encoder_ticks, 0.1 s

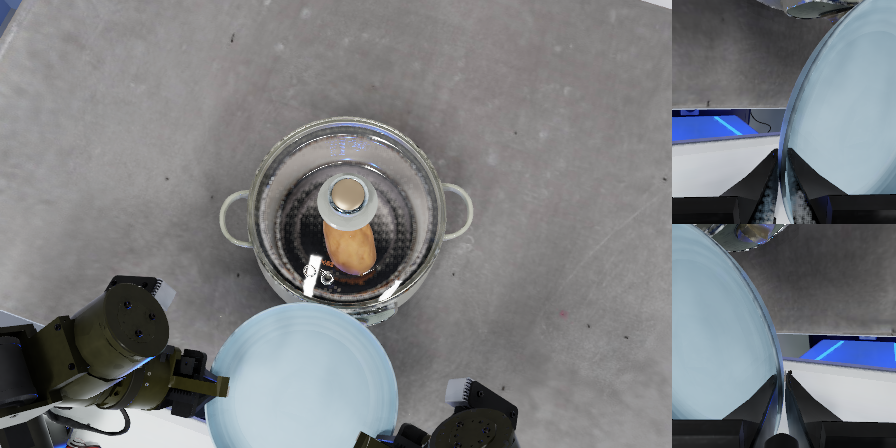R joints 46 60 58 -59 -16 58, 144 -92 179, 8 51 -86, -15 -85 -51, 4. L joints -46 60 56 -57 17 -59, 142 92 178, 8 -52 -85, 16 -83 53, 5. Camera 193 -23 812, 24 8 -97, 32 -95 0
2567,2735,2702,1381,1863,2713,4,1529,2729,2687,1398,2237,1375,5

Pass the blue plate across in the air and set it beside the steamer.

2567,2735,2702,1381,1864,2713,0,1529,2729,2687,1398,2236,1376,0
